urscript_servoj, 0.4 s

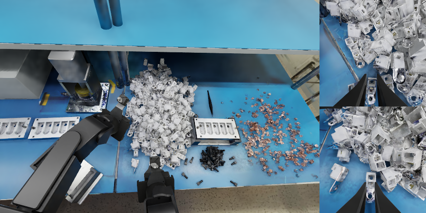R joints -14 2 24 -87 -5 -19 55, 499 -91 24, 71 7 -71, 8 -100 -1, 13. L joints 55 4 -28 26 17 -20 -38, 672 2 40, 52 -39 -76, -59 -80 1, 16. Camera 432 -68 553, 50 -10 -86, -7 -99 8
servoj([-0.2460, 0.0354, 0.4210, -1.5212, -0.0856, -0.3397, 0.9530]) # right
rq_move(223) # right
servoj([0.9545, 0.0765, -0.4967, 0.4473, 0.2947, -0.3470, -0.6578]) # left
rq_move(214) # left

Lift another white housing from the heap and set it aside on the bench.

servoj([-0.2472, 0.0403, 0.4189, -1.5291, -0.0879, -0.3379, 0.9605]) # right
rq_move(242) # right
servoj([0.9499, 0.0732, -0.4942, 0.4557, 0.3049, -0.3307, -0.6625]) # left
rq_move(215) # left
